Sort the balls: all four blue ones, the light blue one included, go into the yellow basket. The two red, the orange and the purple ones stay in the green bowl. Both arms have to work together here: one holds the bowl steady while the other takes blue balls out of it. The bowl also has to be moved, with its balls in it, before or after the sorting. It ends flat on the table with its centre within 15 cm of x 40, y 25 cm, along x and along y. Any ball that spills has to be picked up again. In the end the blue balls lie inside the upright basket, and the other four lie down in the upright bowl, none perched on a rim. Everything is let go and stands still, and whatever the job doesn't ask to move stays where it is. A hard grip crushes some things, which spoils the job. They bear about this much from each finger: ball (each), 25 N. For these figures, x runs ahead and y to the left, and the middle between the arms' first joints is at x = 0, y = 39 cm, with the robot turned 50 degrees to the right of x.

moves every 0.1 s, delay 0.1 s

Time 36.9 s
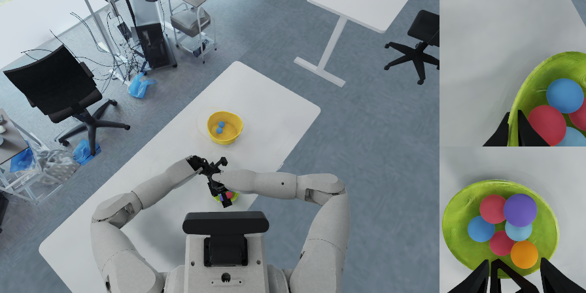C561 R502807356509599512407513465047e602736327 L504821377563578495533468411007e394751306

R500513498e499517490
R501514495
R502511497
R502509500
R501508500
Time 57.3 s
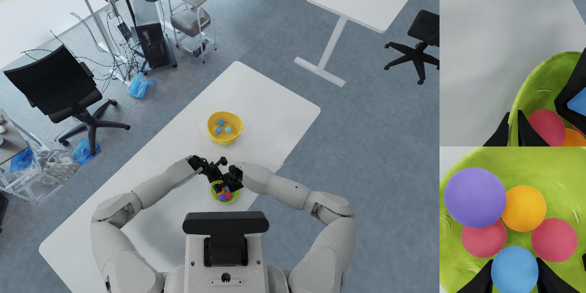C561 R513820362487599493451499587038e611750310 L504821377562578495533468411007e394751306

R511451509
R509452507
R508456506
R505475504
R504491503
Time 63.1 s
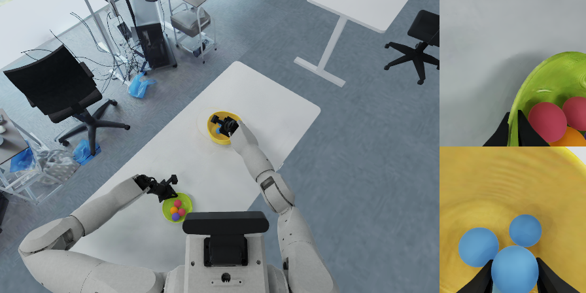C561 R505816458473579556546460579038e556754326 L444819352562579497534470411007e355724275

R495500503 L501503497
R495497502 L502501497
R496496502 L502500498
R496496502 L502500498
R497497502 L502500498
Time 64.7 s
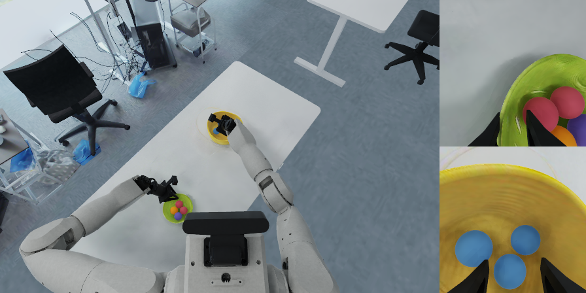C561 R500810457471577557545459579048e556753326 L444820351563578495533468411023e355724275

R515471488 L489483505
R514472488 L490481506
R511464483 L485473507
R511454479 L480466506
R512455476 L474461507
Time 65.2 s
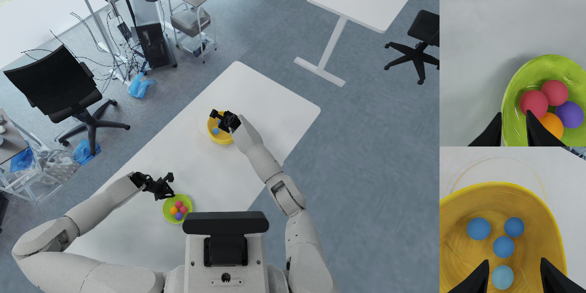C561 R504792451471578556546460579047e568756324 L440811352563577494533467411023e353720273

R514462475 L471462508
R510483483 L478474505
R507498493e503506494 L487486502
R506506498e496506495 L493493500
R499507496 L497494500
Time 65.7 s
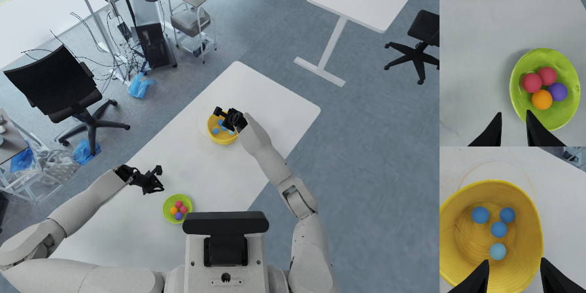C561 R510779444473577558546458578047e579756321 L430797355563578496534468411023e349712268

R497503497 L495494500
R498503497 L495493501
R500501499 L494493501
L496495501
Re496503498 L497498501
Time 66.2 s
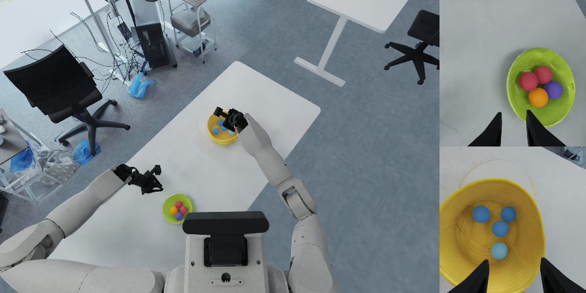C561 R509779444472577557546459578047e578757321 L429795354563578495533468411023e349711268

Re496503498
R498502498
hold
R502499501
hold
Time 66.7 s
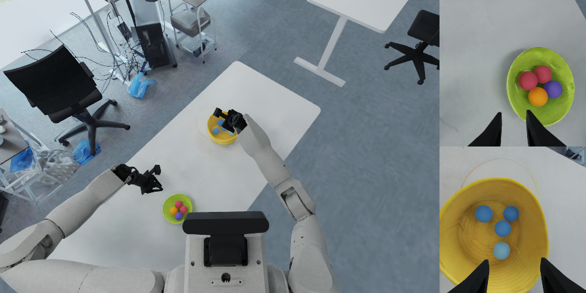C561 R509780443473578556546459579047e577758320 L429795354563578495533468411023e349710267

hold
hold
hold
hold
hold
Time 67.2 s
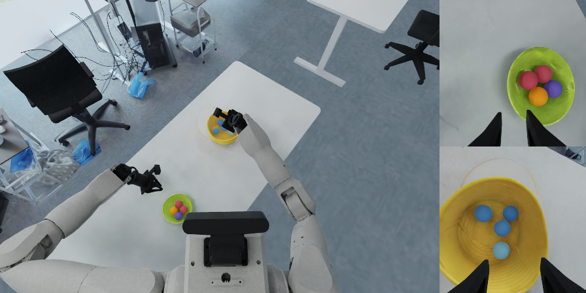C561 R509780443473578557546459579047e577758320 L428795354563578495534468411023e349710267

hold
hold
hold
hold
hold
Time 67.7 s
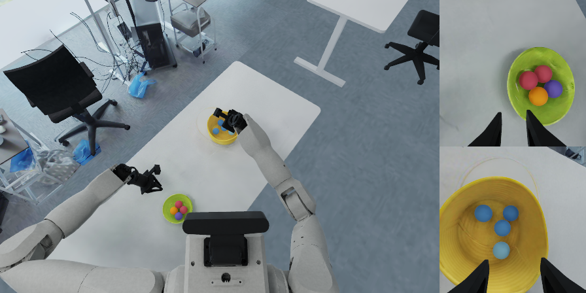C561 R509780443473578557546459579047e577758320 L428795354563578495534468411023e349710267

done
